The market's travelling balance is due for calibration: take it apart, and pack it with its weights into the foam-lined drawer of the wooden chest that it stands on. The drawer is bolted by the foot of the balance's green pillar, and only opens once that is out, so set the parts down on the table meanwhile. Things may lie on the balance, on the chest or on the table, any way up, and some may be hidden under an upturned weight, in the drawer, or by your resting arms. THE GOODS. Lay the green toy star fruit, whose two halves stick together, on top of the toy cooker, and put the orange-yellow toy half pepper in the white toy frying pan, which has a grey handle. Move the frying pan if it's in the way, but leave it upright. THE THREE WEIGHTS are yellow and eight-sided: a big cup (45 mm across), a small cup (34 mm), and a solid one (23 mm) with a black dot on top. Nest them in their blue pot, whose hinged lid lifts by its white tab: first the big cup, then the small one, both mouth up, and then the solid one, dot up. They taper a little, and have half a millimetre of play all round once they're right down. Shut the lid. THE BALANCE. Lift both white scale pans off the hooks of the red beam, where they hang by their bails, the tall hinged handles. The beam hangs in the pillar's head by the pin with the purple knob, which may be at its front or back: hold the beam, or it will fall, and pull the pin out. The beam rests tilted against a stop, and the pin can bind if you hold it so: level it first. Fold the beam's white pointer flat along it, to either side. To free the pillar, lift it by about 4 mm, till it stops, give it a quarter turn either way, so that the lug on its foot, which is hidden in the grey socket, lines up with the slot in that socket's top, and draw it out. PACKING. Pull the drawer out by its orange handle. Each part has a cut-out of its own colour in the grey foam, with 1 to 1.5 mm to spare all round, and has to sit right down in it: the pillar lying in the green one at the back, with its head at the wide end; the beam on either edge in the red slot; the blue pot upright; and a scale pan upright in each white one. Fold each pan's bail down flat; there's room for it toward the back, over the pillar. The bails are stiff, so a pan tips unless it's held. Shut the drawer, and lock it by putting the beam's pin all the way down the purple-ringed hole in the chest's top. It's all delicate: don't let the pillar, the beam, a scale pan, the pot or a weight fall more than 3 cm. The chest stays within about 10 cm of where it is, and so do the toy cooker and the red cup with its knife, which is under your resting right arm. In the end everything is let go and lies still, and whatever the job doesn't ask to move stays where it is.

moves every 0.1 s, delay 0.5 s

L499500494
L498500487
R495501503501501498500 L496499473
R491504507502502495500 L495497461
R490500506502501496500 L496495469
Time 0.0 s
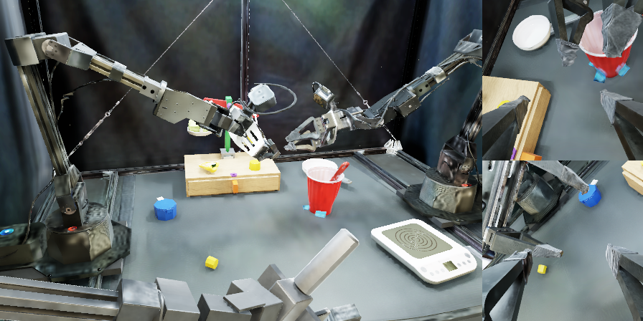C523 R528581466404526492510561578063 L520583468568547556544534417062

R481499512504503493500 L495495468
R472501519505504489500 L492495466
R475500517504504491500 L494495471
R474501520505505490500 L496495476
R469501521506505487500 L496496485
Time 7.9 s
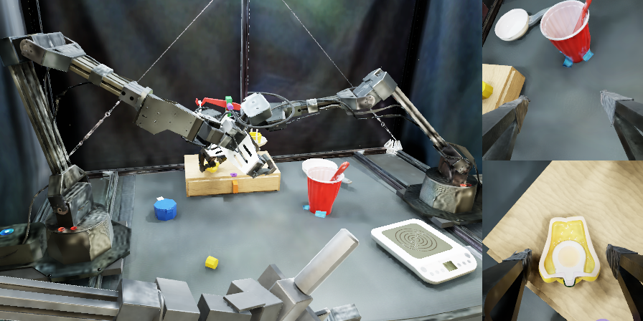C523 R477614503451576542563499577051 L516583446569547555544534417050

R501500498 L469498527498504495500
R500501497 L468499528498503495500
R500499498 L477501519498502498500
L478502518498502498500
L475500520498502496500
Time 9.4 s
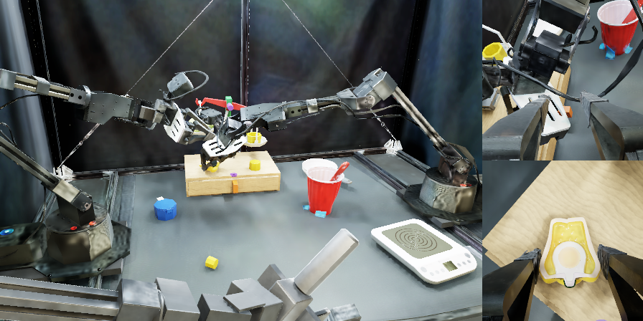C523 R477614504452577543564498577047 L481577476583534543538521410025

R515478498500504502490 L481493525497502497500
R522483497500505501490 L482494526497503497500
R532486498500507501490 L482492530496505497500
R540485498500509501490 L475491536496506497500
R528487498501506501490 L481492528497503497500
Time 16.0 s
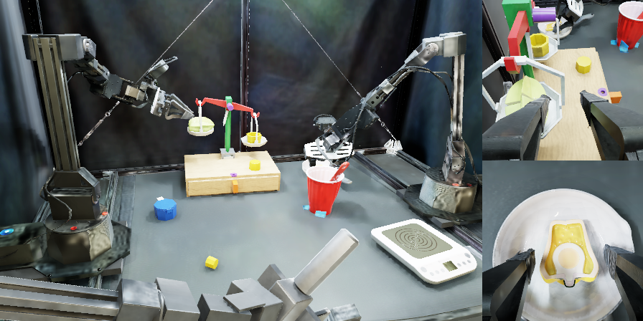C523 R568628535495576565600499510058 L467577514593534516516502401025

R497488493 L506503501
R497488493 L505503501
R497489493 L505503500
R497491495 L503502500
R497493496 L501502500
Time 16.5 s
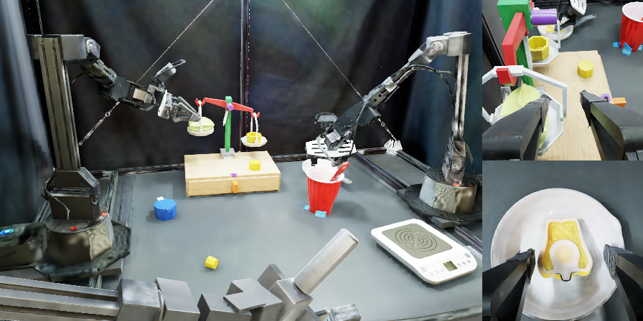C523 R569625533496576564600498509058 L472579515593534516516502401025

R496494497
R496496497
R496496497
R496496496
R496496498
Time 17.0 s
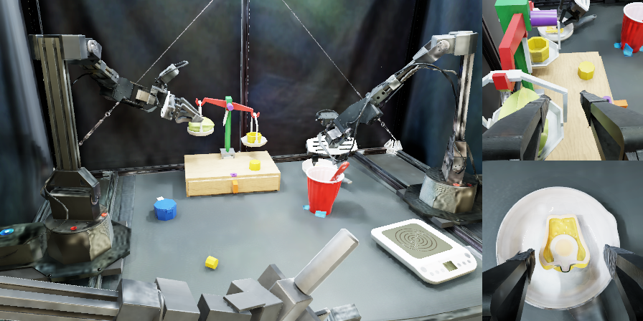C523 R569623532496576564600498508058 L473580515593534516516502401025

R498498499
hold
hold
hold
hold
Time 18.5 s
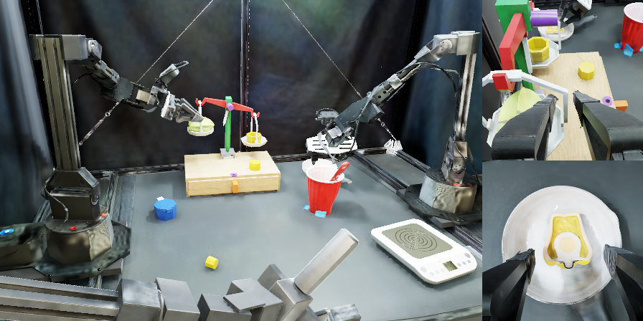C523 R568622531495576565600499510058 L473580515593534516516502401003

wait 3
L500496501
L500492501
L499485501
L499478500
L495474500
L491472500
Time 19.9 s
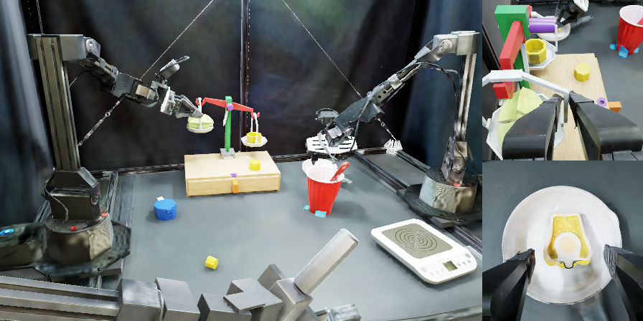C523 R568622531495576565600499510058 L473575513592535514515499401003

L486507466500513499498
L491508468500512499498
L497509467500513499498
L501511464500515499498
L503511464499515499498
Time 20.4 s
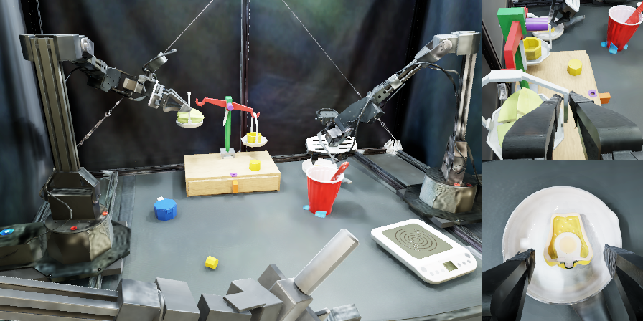C523 R568621531495576565600499510058 L464572509593535509510499400003

L508511462499516499498
L512513461499518498498
L512511465499516498498
L514512466499516498498
L516514465498517499498
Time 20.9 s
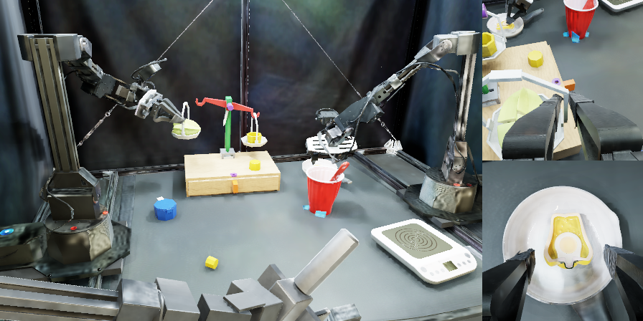C523 R568621531495576565600499510058 L462578495593535489489498401003

L515513468498516499498
L516513467498516499498
L517514465498517499498
L515513469498516499498
L516513468498516499498
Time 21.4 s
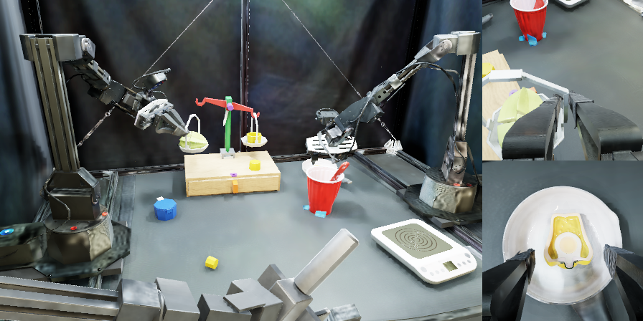C523 R568621531495576565600499510058 L468582480587535467465498406003

L516514466498517499498
L515512468498516499498
L516513468498516499498
L516514465498517499498
L515513469498516499498
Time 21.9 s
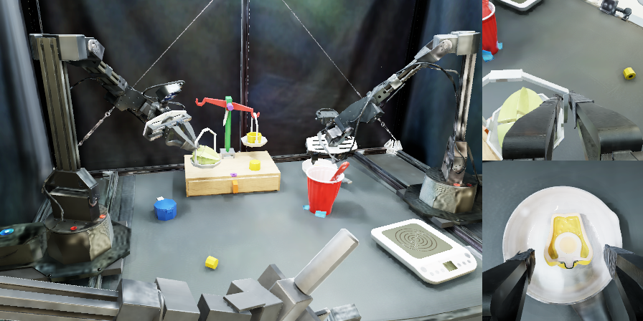C523 R568621531495576565600499510058 L475587468577535447444498417003

L516513468498517499498
L517514468499517499498
L515512473499515498498
L516512472499516498498
L517513471500517498498
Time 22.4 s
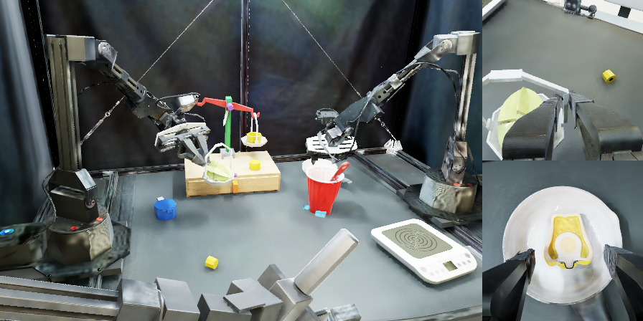C523 R568621531495576565600499510058 L482592454561534429425497434003

L515511475500515498498
L516512472500516498498
L517515471500518498498
L514512476500515499498
L514513474500517498498
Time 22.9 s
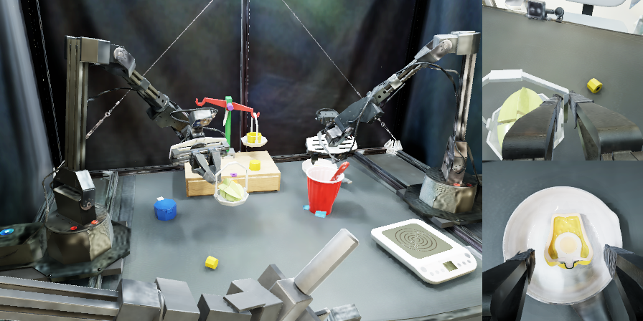C523 R568621531495576565600499510058 L489598441543533416411497454003

L514514474500518498498
L512512480499515498498
L509513481499514498498
L508513485499512498498
L507514487500511498498
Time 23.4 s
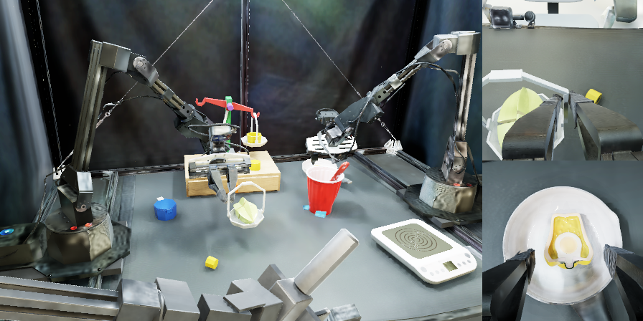C523 R568621531495576565600499510058 L496604429521534408403498477003

L505513490500508498498
L503512494499505499498
L502510498499503499498
L502509499
L501508499
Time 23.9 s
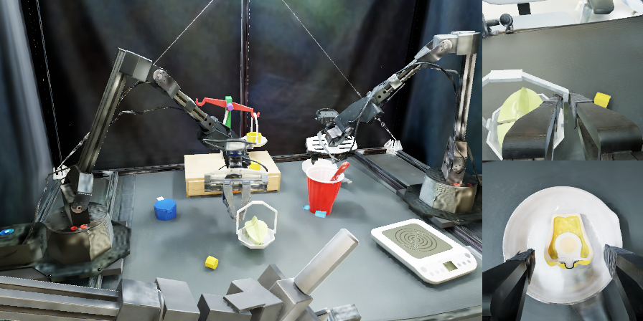C523 R568621531495576565600499510058 L500610422503534406400499497003

L501508499
L500507499
L500506500
L501503499
hold
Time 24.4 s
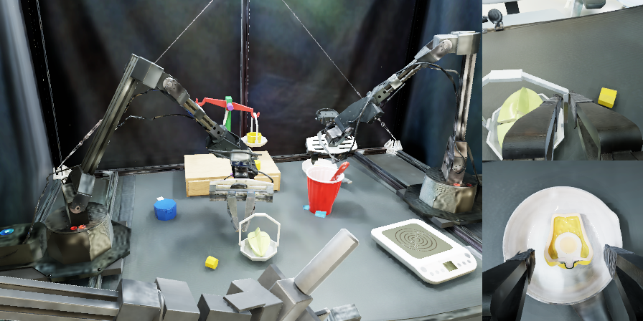C523 R568621531495576565600499510058 L501615420498534406400499501003

hold
hold
L500500500499501498522
L500499500499501499522
L500499500500501499516
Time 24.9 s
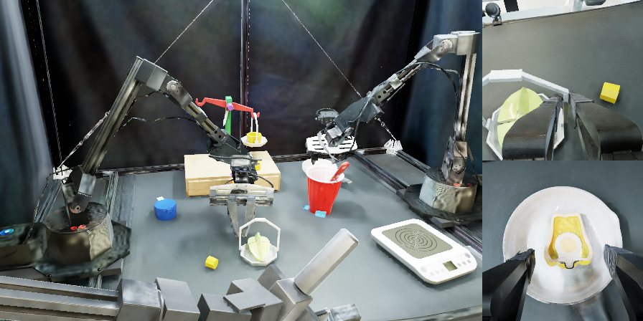C523 R568621531495576565600499510058 L501618420498534406400499502003

hold
hold
hold
hold
hold
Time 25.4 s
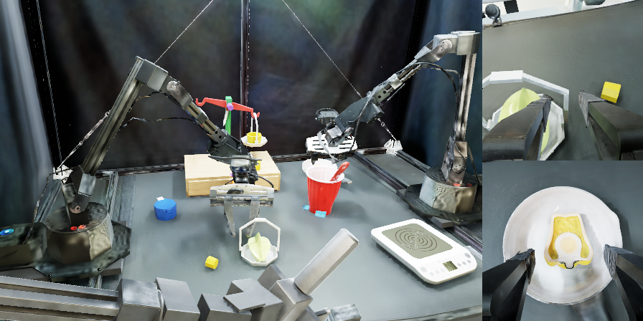C523 R568621531495576565600499510058 L501617420498533406400501502023

hold
L500498504
L500496507
L500492515
L501488522
L504488529503496501500
L506489530505495501500
L511494530511492501500
L514495529514490500500
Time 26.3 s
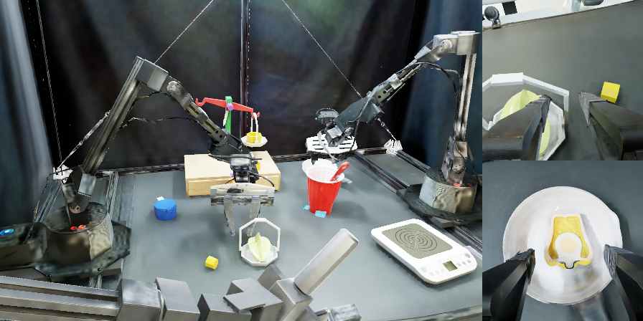C523 R568621531495576565600499510058 L501616421496533406400502504024

L512496521511492499500
L513499516511491499500
L514501514512491499500
L512500512511492499500
L509501504507495499500
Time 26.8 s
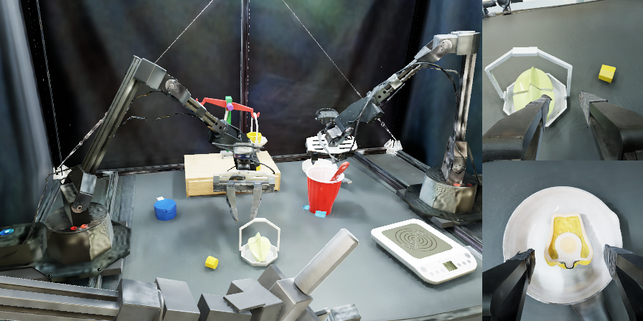C523 R568621531495576565600499510058 L504614432503542409400499497024

L506501498505496499500
L504502495504497500500
L504502494503498500500
L502502493
L501502492
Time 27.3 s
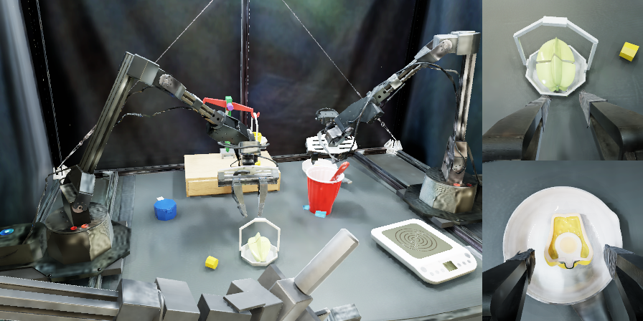C523 R568621531495576565600499510058 L509616437512553416401500486024

L501502492
L501499494
L500498496
L499498497
L500497499
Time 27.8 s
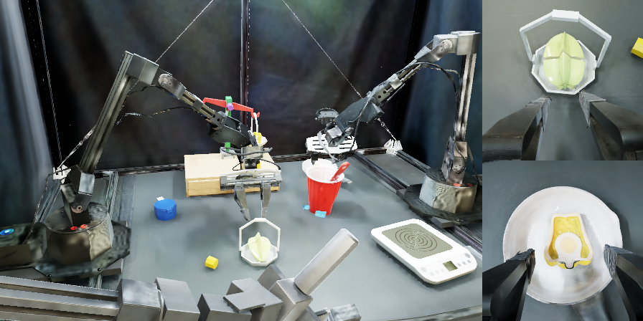C523 R568621531495576565600499510058 L510618435513556418401501485024

L499497499
L500497499
L500498499
hold
hold
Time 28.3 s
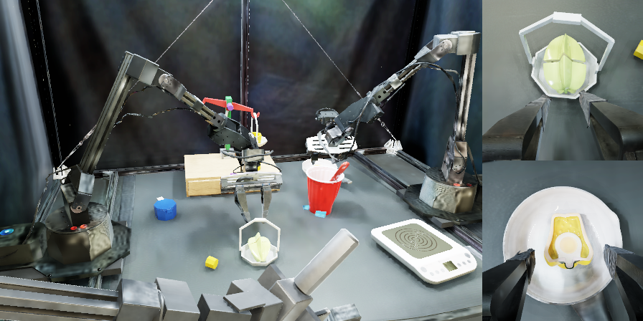C523 R568621531495576565600499510058 L511619434513556419401501485024

hold
hold
L501501497501501500536
L501502495502501500536
L501506491503503500523
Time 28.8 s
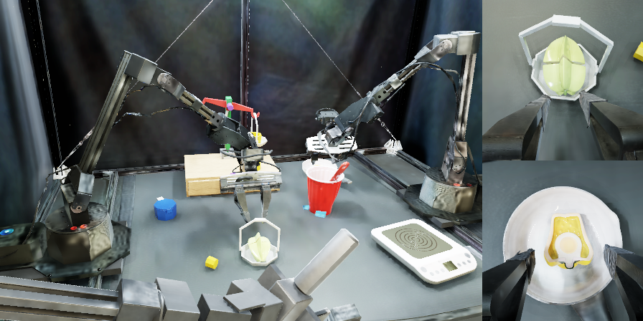C523 R568621531495576565600499510058 L510618433514557419401501484024

L501509487504504501505
L500511485503504501500
L500512485503503501500
L500509490
L500509493
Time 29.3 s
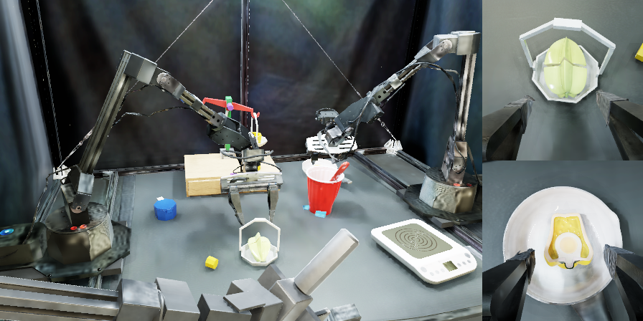C523 R568621531495576565600499510058 L511619432513558420401502485059

L500508494
L500508494
L499509494
L499508495
L499508495
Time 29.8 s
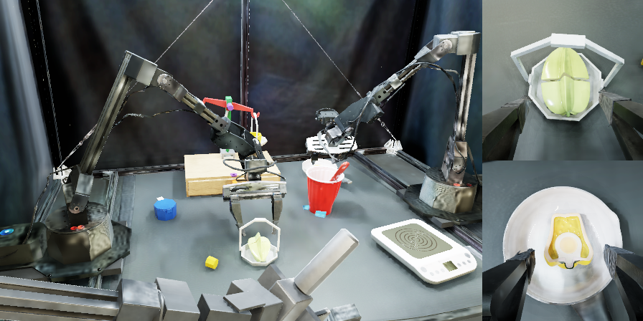C523 R568621531495576565600499510058 L512622426510561421401502489059

L499509495
L499508495
L499507497
L498507499
L498507499
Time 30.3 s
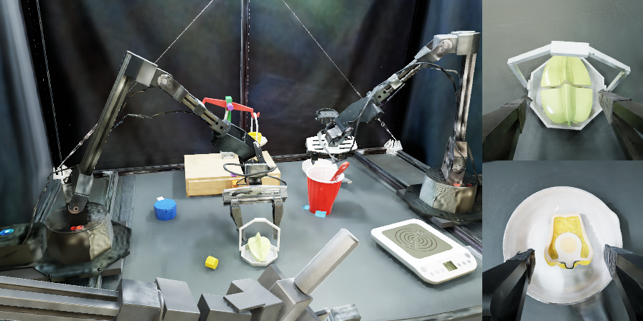C523 R568621531495576565600499510058 L512624424510561422401502488059

L497507499
L498506500
L499504500
L499503500
hold
hold
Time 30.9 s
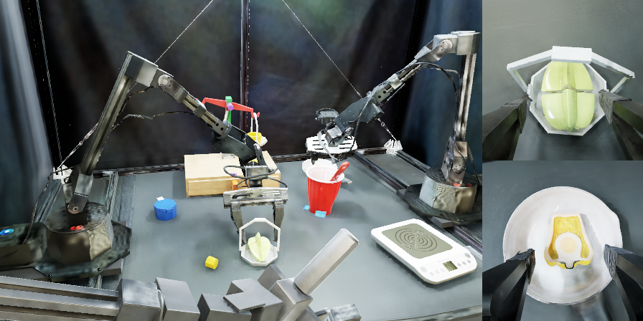C523 R568621531495576565600499510058 L512625423510561422401502489059

hold
R495494497501500500466 L500499500500500500470
R490488495502500500466 L499500501500500500470
R480478492503499500478 L500499500500500500482
R473471489503498501500 L499500501500500500486
R472469488503498501500 L500500501500500500487
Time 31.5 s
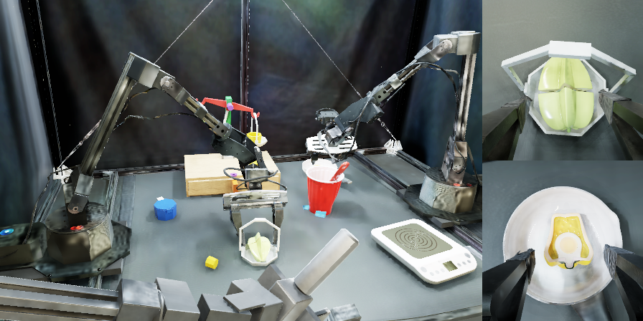C523 R568621531495576565600499510058 L512626423510561421401501489059

R472468487503499501500 L500500501500500500487
R471467487503499501500
R470468486503499501500
R479477490
R478479490502499500500 L501497501
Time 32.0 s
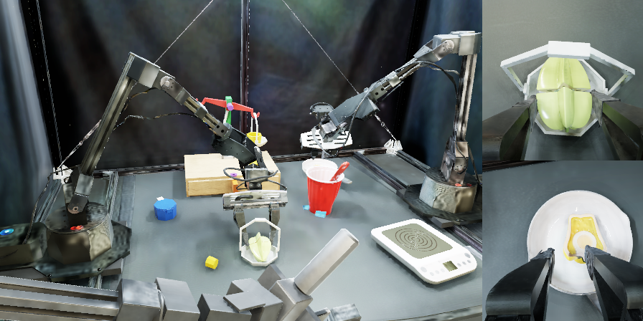C523 R561614528494574567599498511024 L512626423510561421401501489043

R475476490502499501500 L500496501
R471472488503498500500 L500495501
R478480490 L501494501
R477480489502499500500 L501492504
R474477489502499500500 L501489506
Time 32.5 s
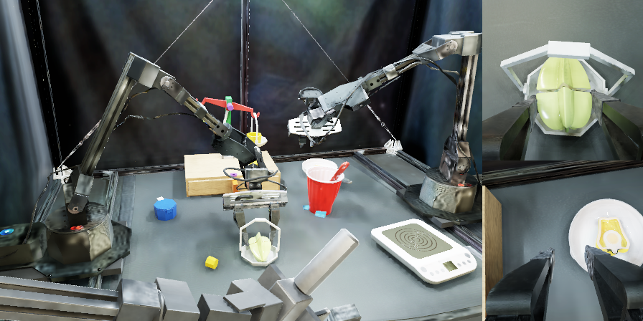C523 R550602524493571570599499511024 L512626423509561421401501489043

R470473486503498500500 L502486509
R478479489 L504486508
R477479490 L505486511501499497490
R474475490502499501500 L505486514501499497490
R470471488503499501500 L504486518502499497490
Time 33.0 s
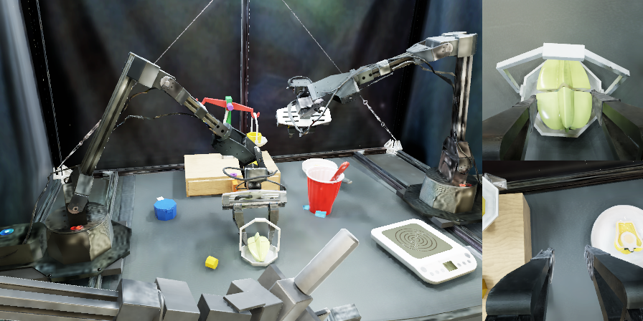C523 R540592520492569572599499512024 L511625423508560421400500490043

R477479489502498501500 L505487514502499497490
R475479491502498501500 L504486516502499497490
R471477493503498501500 L504486517
R471476493503499501500 L504485519
R474484500503499501500 L504484521
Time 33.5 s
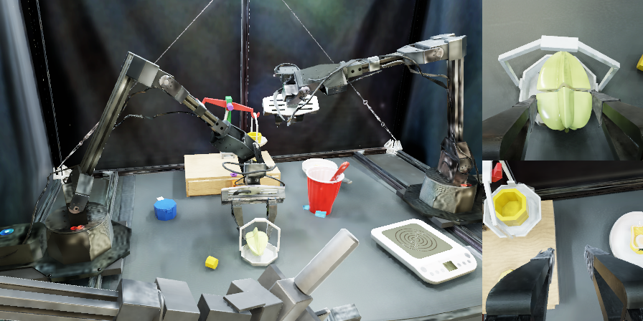C523 R529582516491567574599499514024 L510623426508560420401499490043

R476492507 L505482523502498498490
R484500512 L513483520503493499490
R492502515 L521484518504489498490
R497499514 L534485511505484498490
R499497509 L544484507506480497490
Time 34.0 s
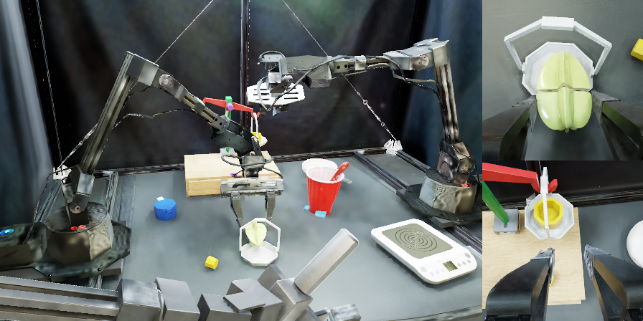C523 R518575513489565575599498516024 L510621432508560420401500490043

R499495505 L535486504505485497490
R499496504 L536485497505487497490
R499496504 L541483495505486497490
R499495504 L544482495505486496490
R499496504 L545481493504486496490
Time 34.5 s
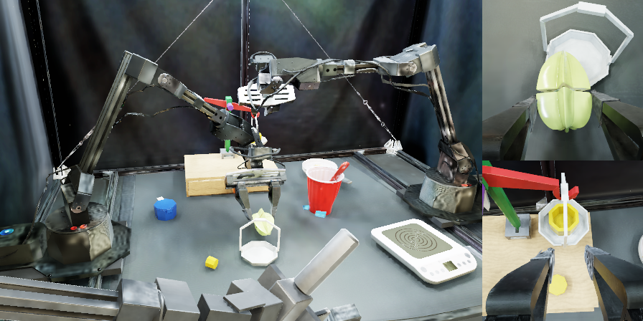C523 R514576516489565576599498516024 L517618438521563425404498471043

R499496503 L547481492504485496490
R500498502 L548482491504485497490
L548482489504485497490
L549484488503485497490
L548486488503485497490
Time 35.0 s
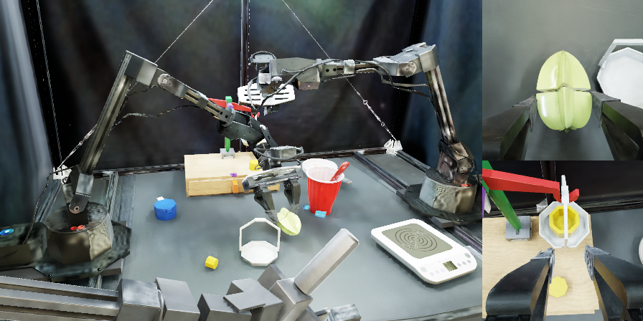C523 R514576516488564576599499516024 L531617436534567434412499453043

L534489492502490497490
L535489492502490496490
L539488493501488497490
L546486492502486496490
L534488491502491496490
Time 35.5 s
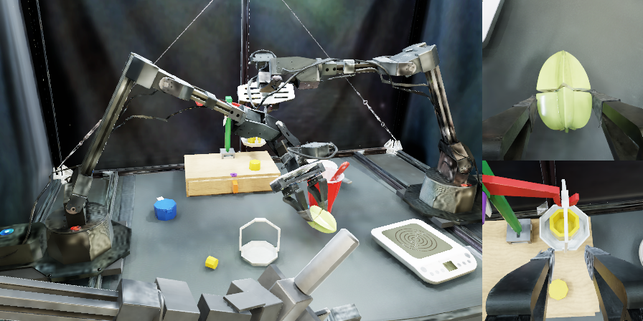C523 R514575517488564576599499516024 L550613431548570447425501434043

L535488490501490496490
L541486494500487495490
L547486493501485494490
L535485493501491494490
L536485493500491494490
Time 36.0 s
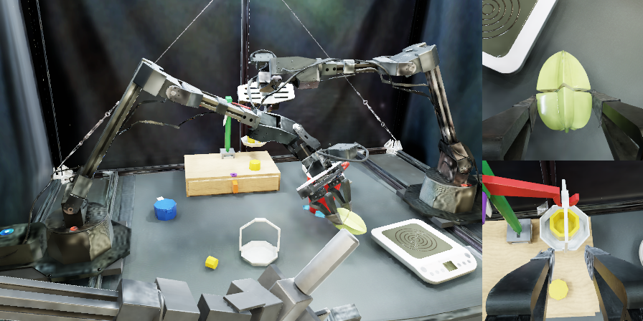C523 R514575517488564576599499516024 L563612427557570456437502422043

L541487497499487494490
L545486499499485493490
L540490498499488493490
L534492497499491493490
L529493499499492494490
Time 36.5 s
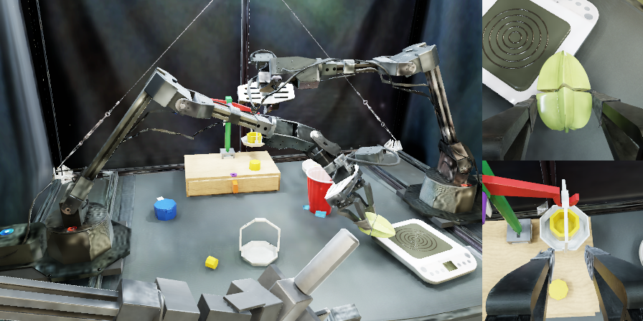C523 R514575517488564576599499516024 L577612424564568465451502413042

L521489502499494494490
L515489501500497495490
L511490500500498495490
L510492501500498495490
L510492500500498495490
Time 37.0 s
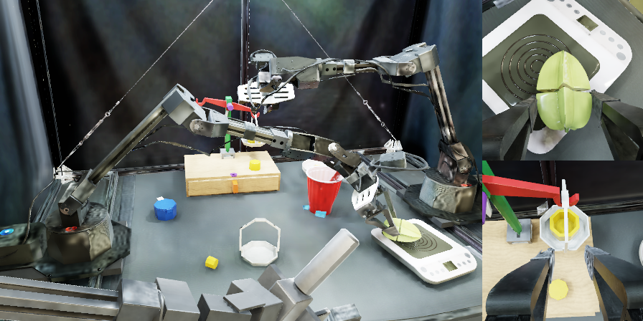C523 R514575517488564576599499516024 L590615424572565475467500406042

L508494499501499496490
L507495500501500496490
L506499499501500497490
L505500499
L504499499
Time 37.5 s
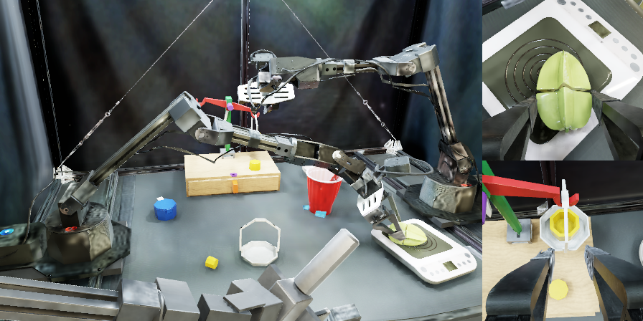C523 R514575517488564576599499516024 L592617424574564477471499404042

L503500499
L503499499
L503498499
L503499499
L502500498
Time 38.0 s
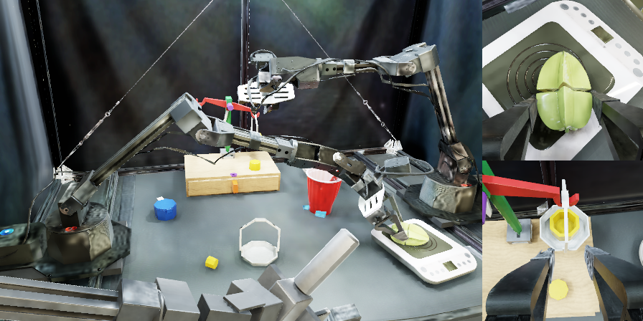C523 R514575517488564576599499516024 L594618424575562477471499404042

L503499499
L503499499
L503499499
R499503502 L503499499502500499521
R499506506 L502500499502500499521
R498514512 L503497500501500498515
R499519518501500500500 L504489499501500497500
R501518517 L504489500
R501517516 L500486501
R500516515 L497484501
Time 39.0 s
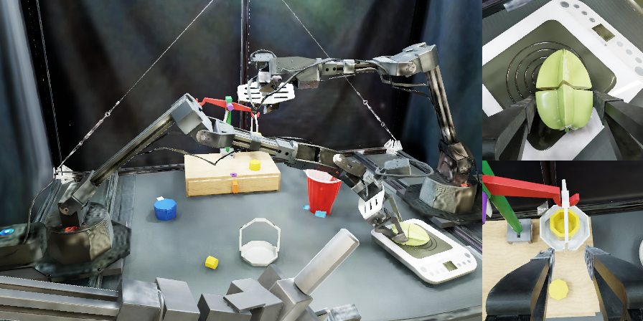C523 R514575517488564576599499517024 L593620424574563477471500404060

R500516514 L496482503
R501515513 L496480503
R501512509 L498481502
R501510507 L497482503
R501510507 L496481504
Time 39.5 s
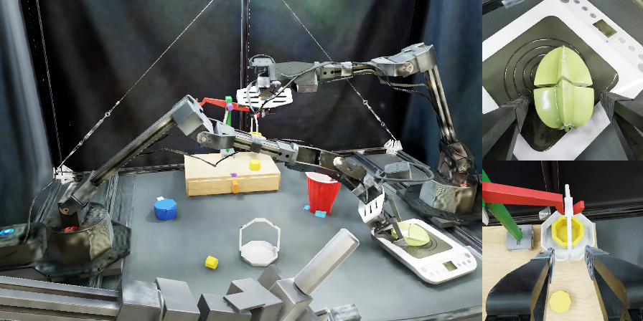C523 R512580522486563576598500518024 L593621424574563478471500404062

R502509507 L496480505
R502510508 L496478504
R502510507 L495481505
R502509506 L497484504
R503508505 L498487506
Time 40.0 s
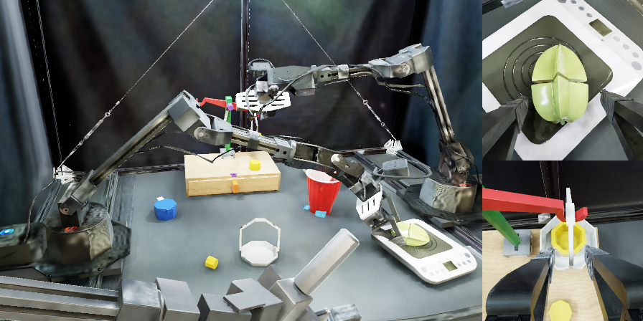C523 R512583525486563576598500518024 L592618424574563477471500404062

R503507504 L500488505
R502508503 L500487505
R502506503 L500487505
R502505503 L500488506
R502502503 L500489506
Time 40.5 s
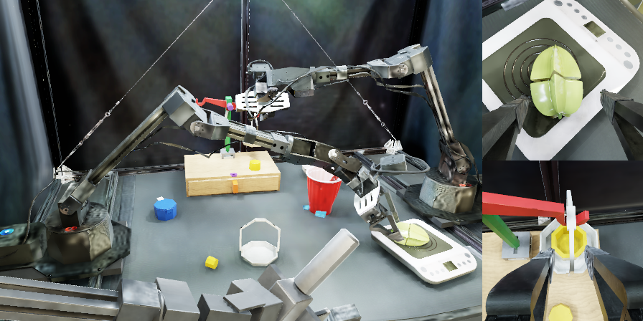C523 R512584526486563576598500518024 L590616424574563477470500405062

L500494504
L500497501
hold
hold
hold
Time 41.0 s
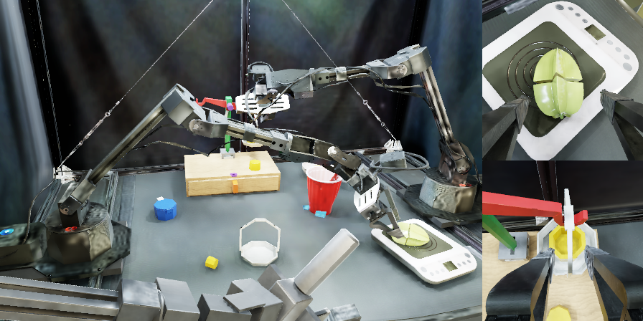C523 R512585527487563576599499517024 L590613425575562477471501404062

hold
hold
hold
hold
L499502499
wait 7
R500501499500500500476 L494494499
R500501499500500500476 L489486500
R499500499500500500489 L479479499500500501500
L473475501
L471475500
L470476501500500502500
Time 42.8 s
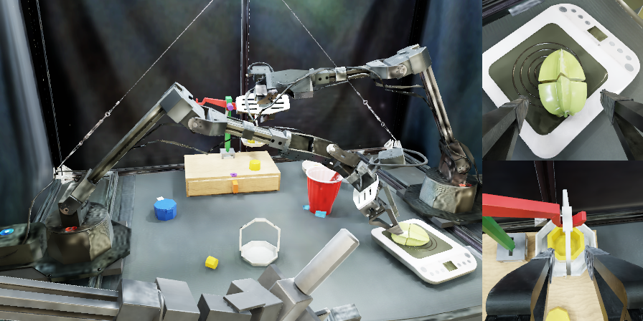C523 R512585527488563577599499517012 L589613425575562478471501404062

L469476502
L468477503
L476487502
R499498499 L476487502
R499495499 L472486501
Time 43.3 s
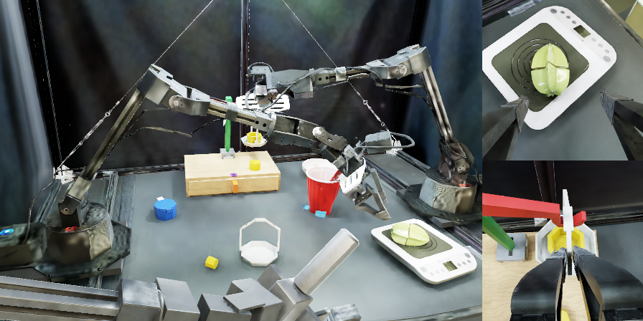C523 R512585527488563577599499517003 L579601424575562477470501405062

R500493500 L468481501
R500494500 L476488502
R500490500 L476489502
R500485500 L473489502
R500481500 L468485501
